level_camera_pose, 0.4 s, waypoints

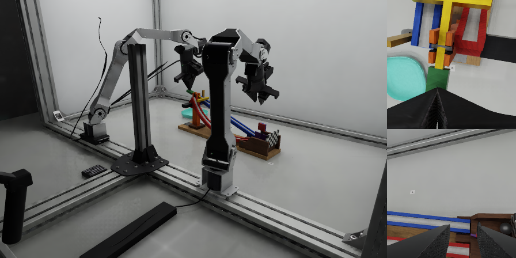R 243 293 1053, 26 79 56, 75 21 -63, 27. L -19 305 1314, 8 95 30, -62 28 -73, 0. Camera 500, 0 36 93, 100 0 0
R561573513526579556575521437027 L495576578508595530438528427000

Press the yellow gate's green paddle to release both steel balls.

R561573513525579556575521437026 L487566578508595530436528428040
